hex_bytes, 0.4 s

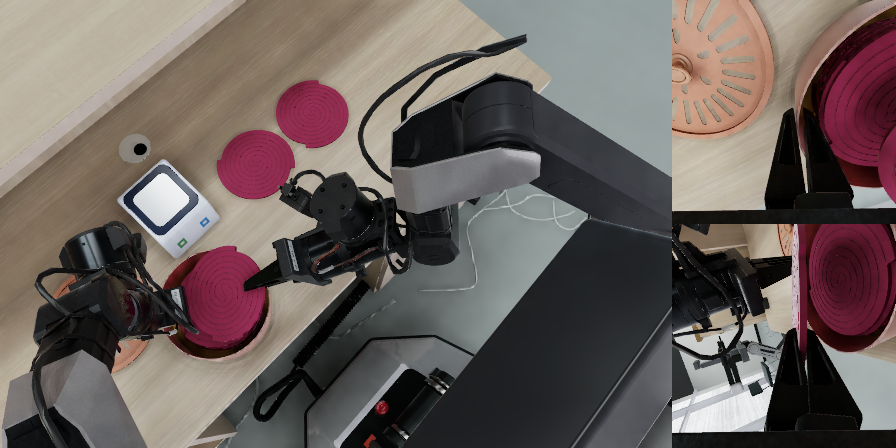R -106 733 161, -88 41 -23, 40 91 10, 4. L -247 802 129, -3 99 14, 97 -1 24, 3. Camera 856, 0 95 31, 100 0 0

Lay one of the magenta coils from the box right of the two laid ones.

86D8177AE7DE817801FF5800800800800800800FFF
